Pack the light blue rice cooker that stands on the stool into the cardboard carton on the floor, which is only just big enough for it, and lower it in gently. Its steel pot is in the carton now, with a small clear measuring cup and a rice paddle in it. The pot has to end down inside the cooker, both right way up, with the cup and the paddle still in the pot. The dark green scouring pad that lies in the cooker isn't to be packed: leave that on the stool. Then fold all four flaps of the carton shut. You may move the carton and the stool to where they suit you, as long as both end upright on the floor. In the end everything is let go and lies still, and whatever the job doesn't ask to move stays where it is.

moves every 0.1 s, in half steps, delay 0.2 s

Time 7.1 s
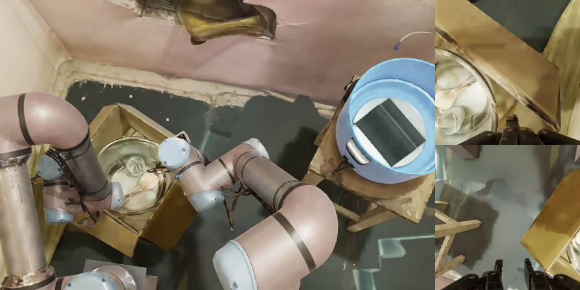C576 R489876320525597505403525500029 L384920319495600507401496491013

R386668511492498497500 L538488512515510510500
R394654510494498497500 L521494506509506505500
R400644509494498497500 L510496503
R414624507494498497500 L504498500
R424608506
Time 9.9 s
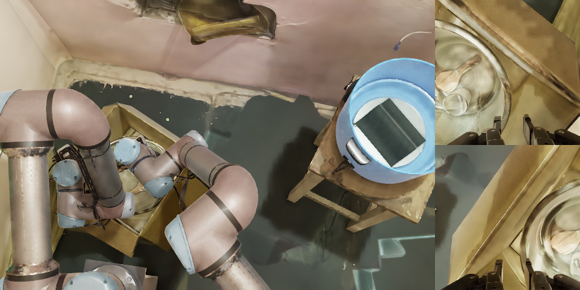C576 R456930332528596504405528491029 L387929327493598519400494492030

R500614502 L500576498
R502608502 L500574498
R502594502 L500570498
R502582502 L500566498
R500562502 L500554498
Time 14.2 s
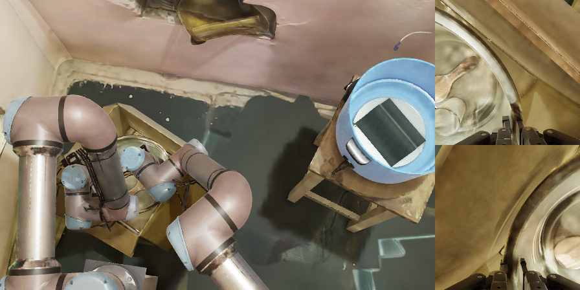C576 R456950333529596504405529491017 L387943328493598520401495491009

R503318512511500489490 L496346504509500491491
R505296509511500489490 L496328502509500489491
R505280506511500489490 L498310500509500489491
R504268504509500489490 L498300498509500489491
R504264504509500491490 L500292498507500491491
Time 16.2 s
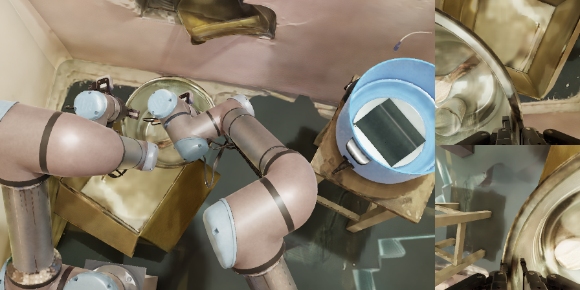C576 R501876351539592498412538529017 L434876372513596525405505530009

R656524567500542498490 L692530654500540502491
R640542565500536498490 L675548644500536502491
R612580564500528500490 L636586622500528502491
R587614561500520500490 L604616603498520500491
R561646558500514500490 L570650583498512500491
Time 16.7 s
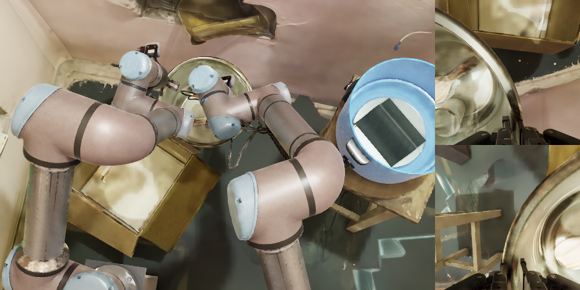C576 R524880361538592490421538548017 L464879395518596522413505549009

R540670556500508500490 L544674570498508500491
R528688549 L524692556
R519698546 L513702549
R512704537 L506708538
R509706529 L501712530
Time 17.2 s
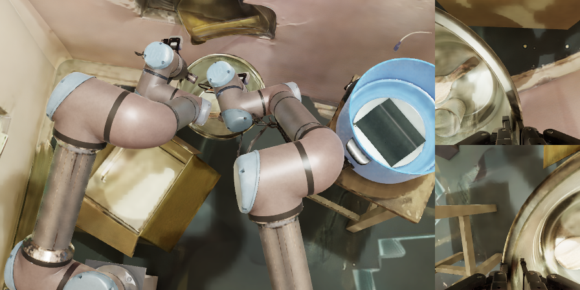C576 R531903370537592487424538552017 L473903407519596520416505554009

R506708519 L498712518
R505708511 L497712510
R505694506 L494700505
R504682502 L496686500
R504654500 L496658498
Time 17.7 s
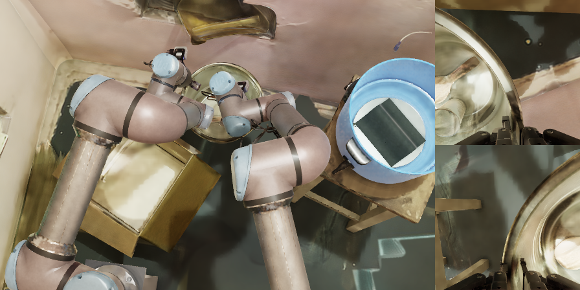C576 R532934374537592487424538552017 L473933411519596520416505554009

R504630498 L494634497
R504602498 L494606497
R504580498 L494584497
R504558498 L494562497
R504542498 L494546499
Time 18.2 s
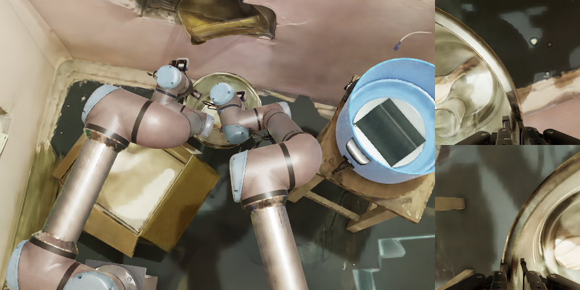C576 R532954374537592488424538552017 L473954411519596520416505554009

R504526498 L494532499
R504516498 L494522499
R504510498 L494514497
R504506498 L494510497
R504504498 L494508497
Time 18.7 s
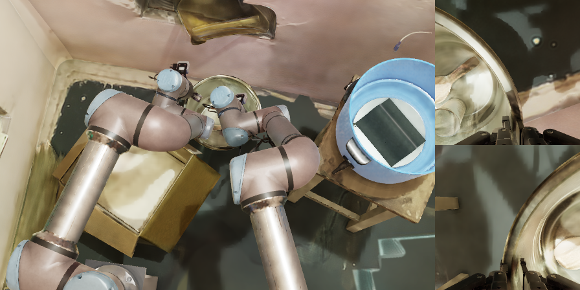C576 R532959374537592488424538552017 L474959411519596520416505554009

R504502498 L494506497
R504502498 L494506497
R504502498 L494506497
R504502498 L494506497
R504502498 L494506497
R504502498 L494506497
R504502498 L494506499
R504502498 L494506499
R504502498 L494506497
R504502498498500498514 L494506497500498500521
R504502498498500498513 L494506497500498500521
R504502498498500498513 L494506497500498500521
R504502498500500498513 L494506499500500500521
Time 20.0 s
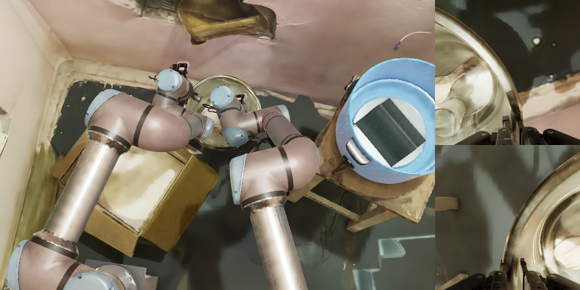C576 R532959374537592488424538552017 L473959411519596520416505554009

R502502500500500500507 L498506496500500500511
L500506496
hold
hold
hold
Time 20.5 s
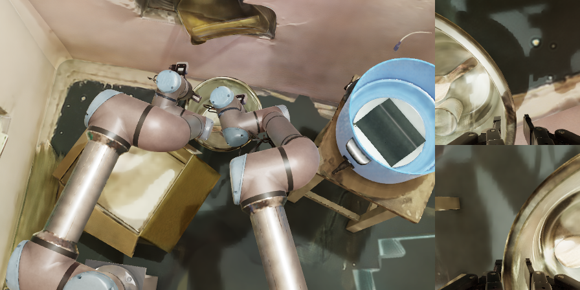C576 R532960373538592487424539552030 L473960411519596521416505554030

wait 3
R498490500 L500488502
R500480500 L500480500
R498454498 L498454498
R496428500 L498428500
R491388493502500500511 L493388493500500500512
R486358485502500500511 L490358485500500500512
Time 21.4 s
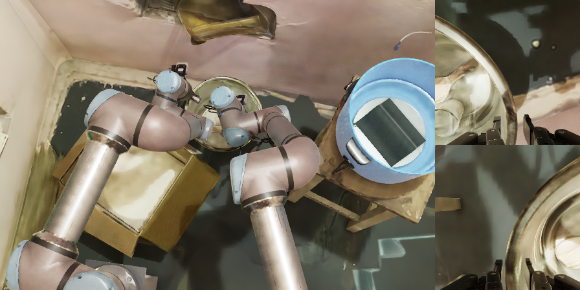C576 R532957373538592487424539552030 L472957410519596520416505554030

R479324474502500500511 L483324474500500500512
R474300465500500500511 L476300464500500500512
R469282455 L469282455
R464270450 L466270449
R466262447 L466262447
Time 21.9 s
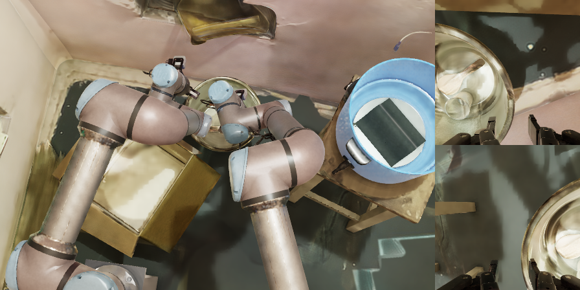C576 R529930369538592487424539552041 L470931406519596520416505554042

R468256447 L468256447
R474250451 L474252451
R481246454 L479248454
R487242459 L487244459
R494238462502502502500 L494240464
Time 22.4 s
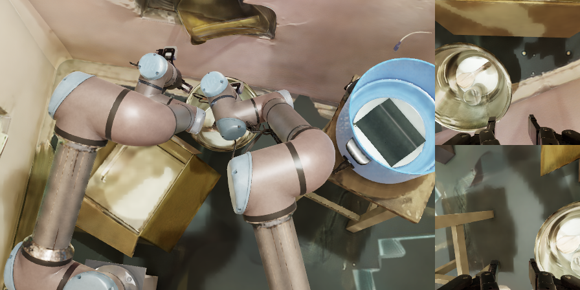C576 R525898362538592487424539552041 L466898400519596520416505554042

R498236466 L498238468
R500234468 L503236470
R507234469 L509236471500502500500
R513236468502502502500 L515236472
R525238469502504502500 L531240472500504502500
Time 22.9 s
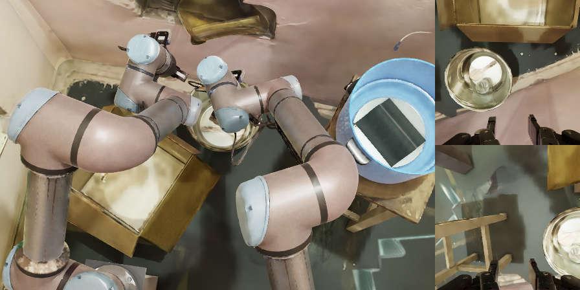C576 R525859357537592487424538552041 L466859395519596520416505554042

R535242468 L543242473500506502500
R551244468502506504500 L562244475500506502500
R561246467502508504500 L576248474500508502500
R571250466502508504500 L590250474500508502500
R577252465503508506500 L598252475498508502500
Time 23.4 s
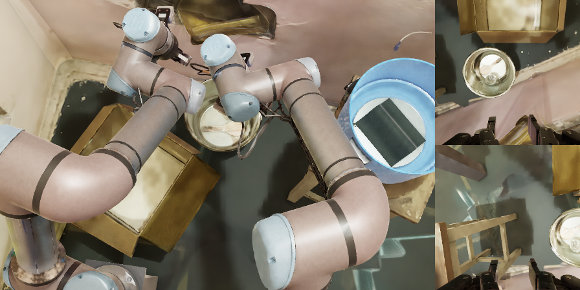C576 R530821353536592487425537554041 L473821392519596519418504557042

R590268460503510506500 L612268474498510502500
R600284457505510506500 L622282472498512504500
R621318446505514508500 L645316468498514504500
R638348438505516509500 L663346466498516504500
R663390428505518511500 L691390461499518506500
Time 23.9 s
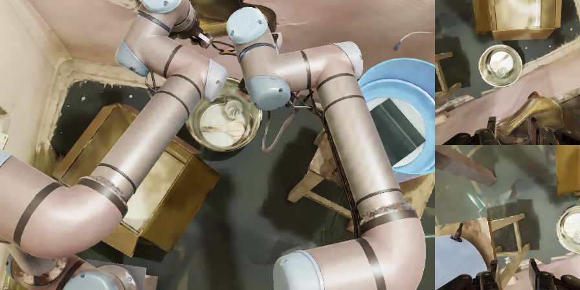C576 R543786347532594486426534558041 L490787388518597517421504561042

R684426419505520511500 L713424458499520506500
R699456411508522513500 L732460454497522506500
R711476406508524513500 L744478453497522508500
R717488404508524513500 L752490452497524508500
R721494403508526515500 L756496451497524508500
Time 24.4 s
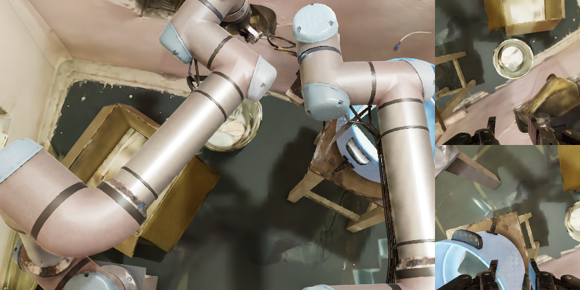C576 R569773336525596486431528567041 L521773383517597515428502569042

R717498404508526515500 L752502452497524508500
R713502404508524513500 L748506450497522506500
R699508407508524513500 L734512452497522506500
R687514409507522511500 L722518453497520506500
R668520415507520511500 L698524454497518506500
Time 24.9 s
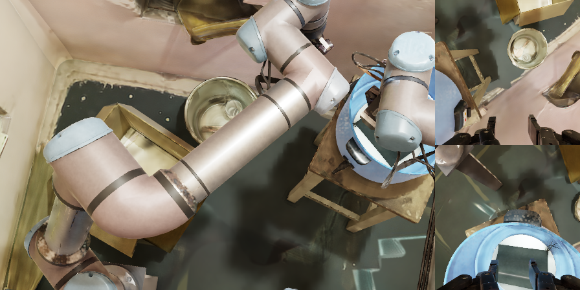C576 R602773322516598487438520576041 L559773376515598511437501578042

R652526421505518509500 L680530456499518506500
R627528432505516509500 L651532461499514506500
R608528442505514508500 L627532466498512504500
R582522455503510506500 L596528473498510504500
R561518465502508504500 L572522480498508502500
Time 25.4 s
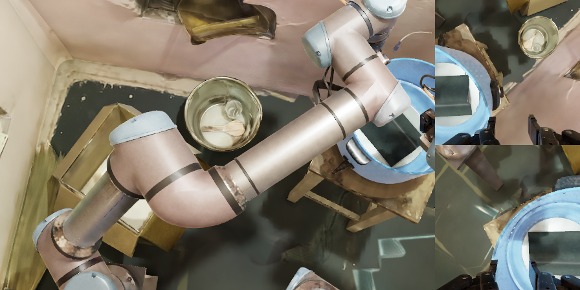C576 R626777311509599488445515582041 L587776369513599509444500583042

R540510477 L547516487
R523506485 L527510493
R513502492 L514506496
R506500495 L506504497
hold
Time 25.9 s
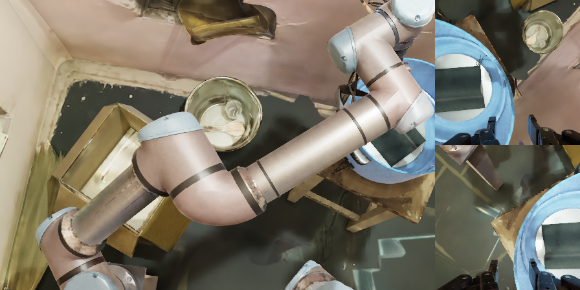C576 R633779307507599489448513584041 L596779367513599508447500585042

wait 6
R498506500 L498508504
R496514500 L499516506
R494530501 L499532510500502500500
R492544501500502500500 L497546512
R492554501 L497554512
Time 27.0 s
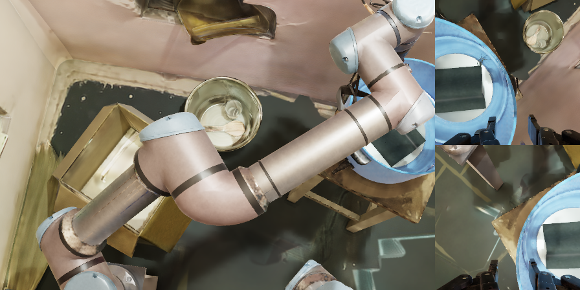C576 R633780306507599489448513584041 L596780367512599507447500585042

R494558501 L499560508
R496552500 L499550506
R496544502 L498538504
R498530502 L498520502
R498520502 L498508502
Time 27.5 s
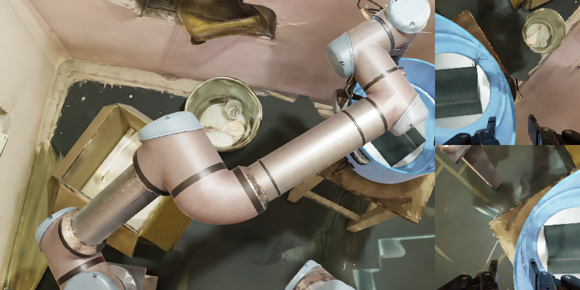C576 R632787306507599489449513585041 L596789368512599507448500586042

R498512500
R498506500 L500496502
L500494502
L500494502
L500494500
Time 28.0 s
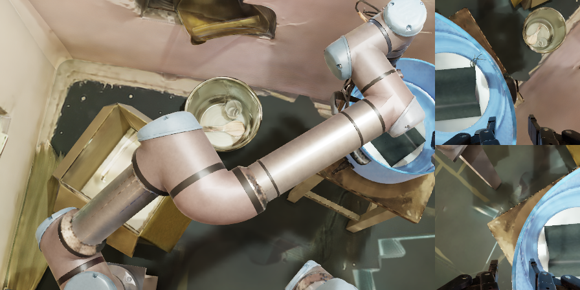C576 R632789306507599489449513585041 L596791368512599507448500586042

hold
hold
hold
hold
hold
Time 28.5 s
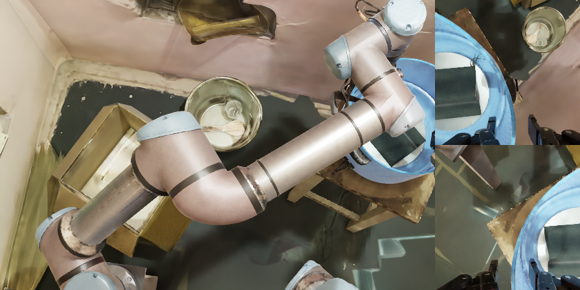C576 R632790306507599489449513585041 L596790369512599507448500585042

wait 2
R502500500500502500460 L500502500500502500460
R502500500500502500460 L500502500500502500460
R502500500500502500460 L500502500500502500460
hold
R500500500500500500473 L500502500500500500471
R500500500500500500488 L500502502500500500486
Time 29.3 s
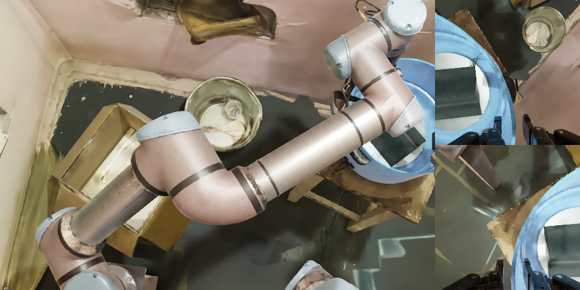C576 R632790306507599489449513585009 L596790369512599507449500586009

R500500500500500500493
R500500500500500500493
R500500500500500500493 L502502500500500500495
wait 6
R498496500 L500498498
R498492500 L500494498
R494484501 L496486498
R490476501 L492478499
R476470501 L476470499
R462464500 L462462498
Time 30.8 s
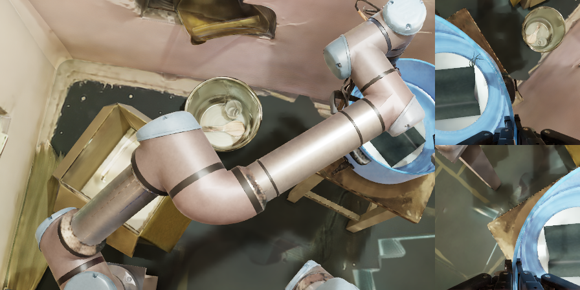C576 R632789306506599488449513585007 L595790369512599507449500586005

R438464501502496500493 L433458495500498500495
R418468501 L409460494500496500495
R392474504502490500493 L370466490500490500495
R370480508502484500493 L339474486502484500495
R352488512500476500493 L304480477502476498495
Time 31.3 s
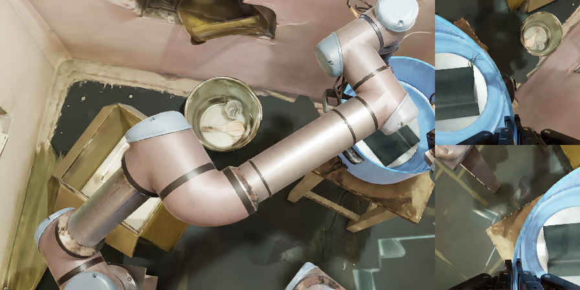C576 R624784306507599489448513585006 L587786368511599507448500585005

R339492516500468500493 L277484470502468498495
R329496521500462500493 L256488463502462498495
R322498526500458500493 L242490456502458498495
R316498530500454500493 L235492451500454498495
R314498533500452500493 L231494447500454498495
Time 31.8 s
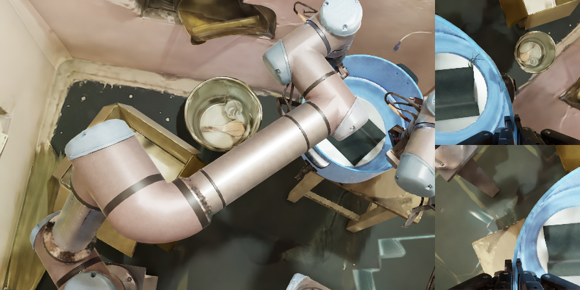C576 R598783309509599490435513575007 L551784364510599509434500575005

R311498537500452500493 L232494445500452498495
R309498537500452500493 L234494443502452500495
R307504540500452498493 L238500441502452500495
R305508542500452498493 L240504440502452500495
R303520542500452498493 L246516440502452500495
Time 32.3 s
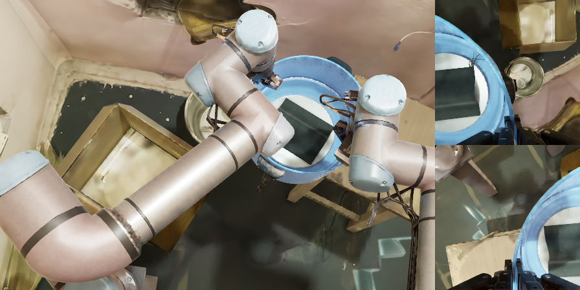C576 R571783315511599492418514556007 L511784356508599511418500557005

R304530544500454498493 L250528439502454498495
R303546542500454498493 L258544440502454498495
R303558542500456498493 L264558440502456498495
R307578541500458498493 L274576443500458500495
R311592541500460498493 L282590444500458500495
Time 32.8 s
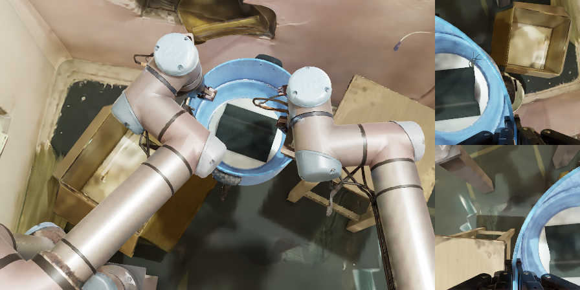C576 R544787321513599494408515537007 L478788348505599513407500538004

R319610538500462498493 L297608444500460500495
R327624537500462498493 L307622447502462500495
R337640536500464500493 L321638449502464500495
R345654533500466500493 L331650450502466500495
R351664533500466500493 L342660453502468500495
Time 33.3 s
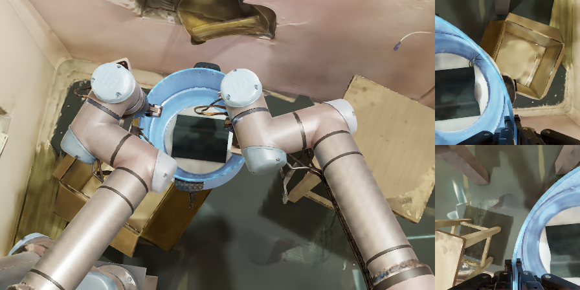C576 R518803327515599497403516518007 L446804340502599514402500518005

R353670532502468498493 L348666454502468500495
R354674530502468498493 L352672454500470500495
R356676530502468498493 L354672454500470500495
R356676530500470498493 L356672454500470500495
R356674530500470498493 L358670453500470500495
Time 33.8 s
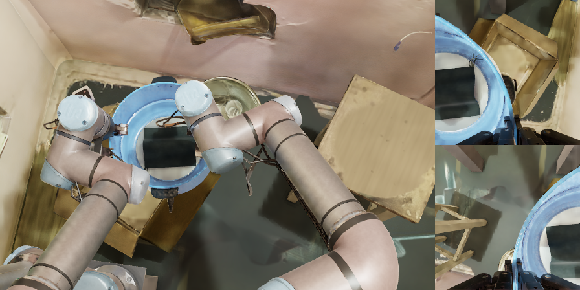C576 R496828332516599500401516501007 L423829334500599514400500501005

R358662526500474498493 L363658459500472500495
R360652524500476498493 L365648463502476500495
R367632517502480498493 L374628468502482500495
R375616512502484498493 L379612475502486500495
R392592506502490498493 L395588481500490500495
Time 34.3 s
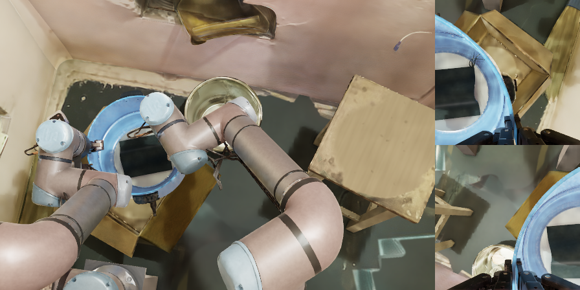C576 R473854337517598502402517487007 L401855328498599514401500486005

R405572500500494498492 L408568486500494500495
R428550500 L429548492
R443534498 L445532496
R464520498 L464520498
R478512498 L478510500
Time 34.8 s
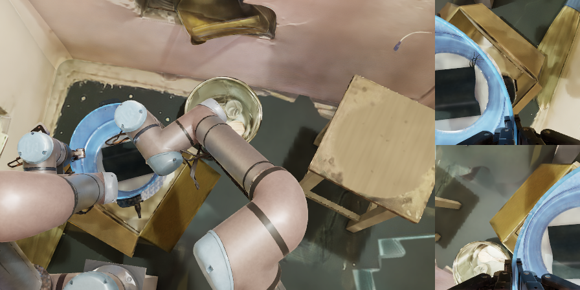C576 R460864337518598503403518484007 L389865326497599514401500483004

R488506497 L488504501
R494502499 L492502501
R496502498 L496500500
hold
hold
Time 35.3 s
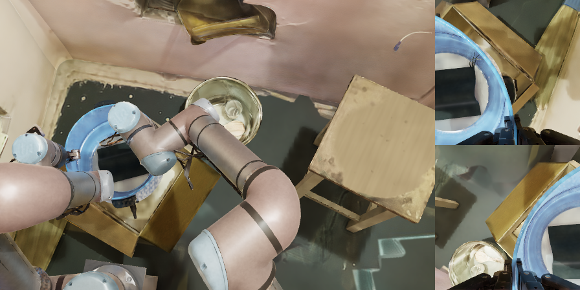C576 R458866337518598503403518483007 L386866325497599514401500483004

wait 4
R500504498 L500504500
R500510498 L500510500
R498528498 L498528500
R498544498 L498546498
R498570498 L498570498
R498590498 L498590498
R498610498 L498610498
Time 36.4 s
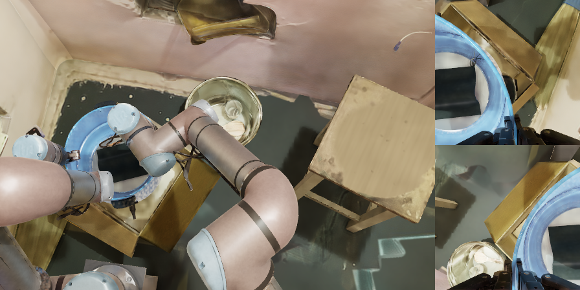C576 R457870337518598503403519483008 L385870325497599514401500483004

R500624498 L500624498
R500634500 L500634498
R500638500 L500638498
R500640500 L500642498
R502642500 L502642498
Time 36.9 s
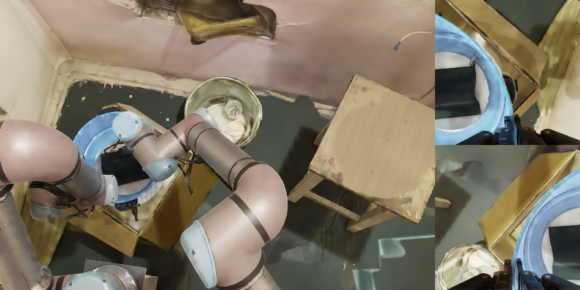C576 R457887337518598503403519483008 L385887326497599514401500483005

R502640500500500502492 L502638498
R502640500498500504492 L502632500496500502495
R502636502495500507492 L502622500494500505495
R504634504493500509492 L504614502493500507495
R505630506491500509492 L504604502491500509495
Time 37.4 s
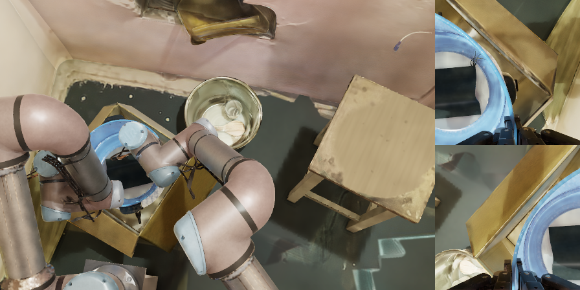C576 R457910337517599502403517483008 L385909326496599513401499483005

R505628506489500511492 L506598503489500511495
R507620505489500511492 L506590503489500511495
R507614505489500511492 L508584503489500511495
R509598505491500509492 L508574503489500509495
R509586505491500509492 L508566503491500509495
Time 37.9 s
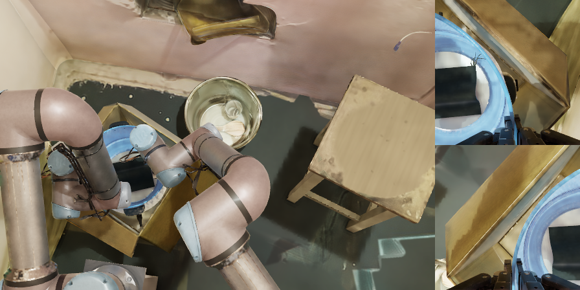C576 R457927337512599497402512482008 L386923326492599509402493483005

R509570505495500507492 L508556503493500507495
R507560505494500505492 L506548501494500505495
R507546505 L504538502
R504536504 L504532500
R504526504 L502524498
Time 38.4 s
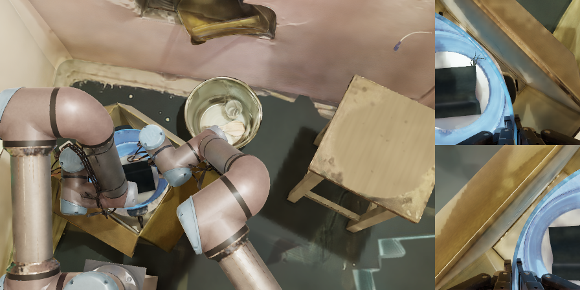C576 R458939338509599494402508482008 L387931327488599505402489484005

R504520502 L502518498
R502512502 L502512498
R502508502 L502508498
R502504502 L502504498
R504504502 L502504498
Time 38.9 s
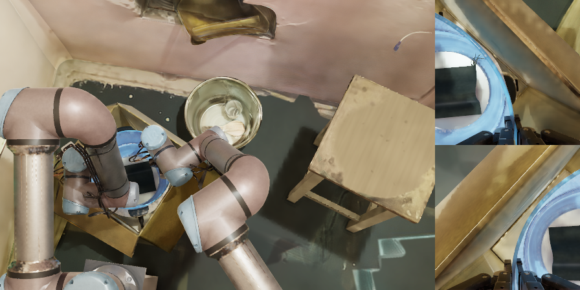C576 R458942338509599493402507482008 L387934327488599505402489484005

R504504502 L502504498
R504504502
R504502502
R504502502
R504502500
R504502500
R504502500
R504502500
R504502500
hold
R504502500500502500518 L502502498498500500521
R504502500500502500518 L502502498498500500521
R504502500500502500518 L502502498498500500521
R504502500500500500518 L502502498498500500521
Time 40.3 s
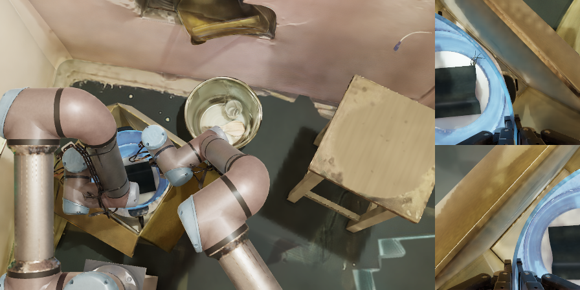C576 R458942338508599493402507482008 L387935327488599505402489484005

R502500502500500500509 L502500496498500500511
L502500496
hold
hold
hold
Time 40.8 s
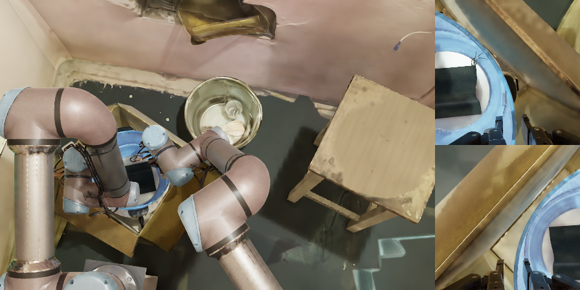C576 R459943338508599493402507482026 L387935327488599504402489484026

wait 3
R500492500 L500492502
R500488502 L500482504
R496472502 L499454508
R492458503 L497428510
R476444501 L493390525500502500500
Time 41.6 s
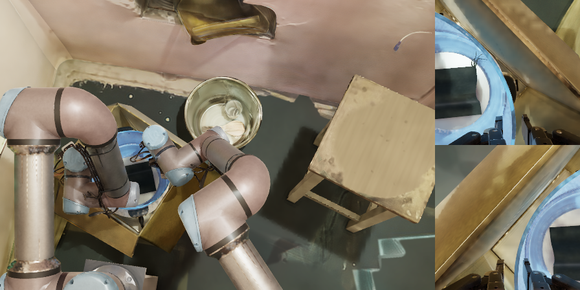C576 R459942338508599493402507482026 L387933327488599504402489484026

R463436496502502500500 L488362540500506498500
R440436489500514500500 L482346574498514496500
R424438484500526502500 L479342605497520494500
R409446482498552504500 L478350647495530492500
R399452481497572506500 L478360680493538491500
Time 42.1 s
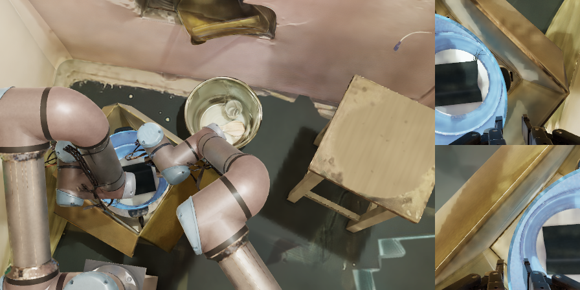C576 R454934337508599493401507485026 L386915334489599504401489487026

R401466481495594509530 L479370706493546489500
R403476483495610509530 L478374720492550487500
R414494483493620511530 L479386712492548487500
R422512483493626511530 L482394701492546487500
R430528484491630511516 L484414663493538491500
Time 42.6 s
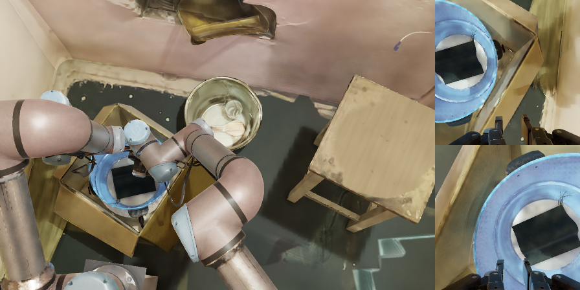C576 R440928335500599489404503529040 L382896363495600502401494509026

R436536485491630511500 L488432628495530492500
R440546487491626511500 L491454583497520494500
R444552486493620511500 L496472551498512496500
R448568488495600509500 L497486527500506498500
R452582487495582507500 L499494512
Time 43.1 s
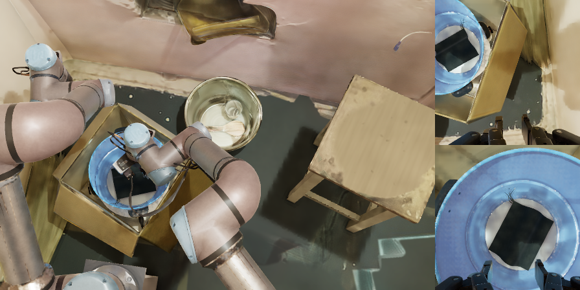C576 R430933333487599490443501582056 L381885383499600500403499526026

R458602489497556506500 L499500506
R462618488496536504500
R468622487498520502500
R473618489498510502500
R479598488 L500504498
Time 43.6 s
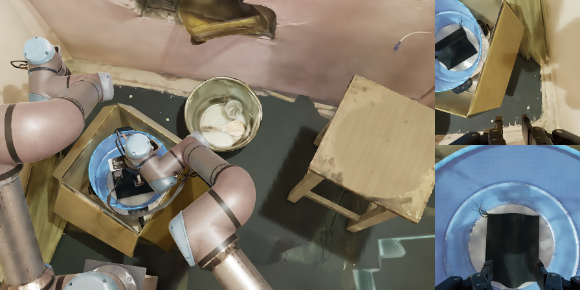C576 R424947332481598493474502597056 L380884385500600501404499527026

R483580490 L500502498
R489554491
R493532493
R495518494
R498510496
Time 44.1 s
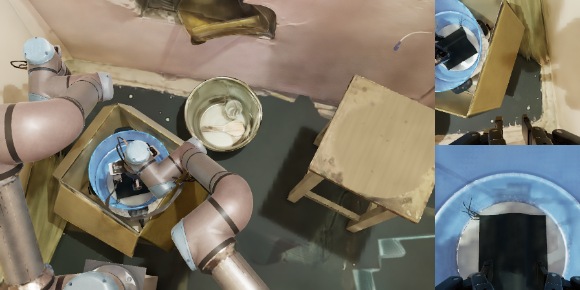C576 R421960331480598493476502597056 L380884385500600500404500527026

R498506496
R500504496
hold
hold
hold
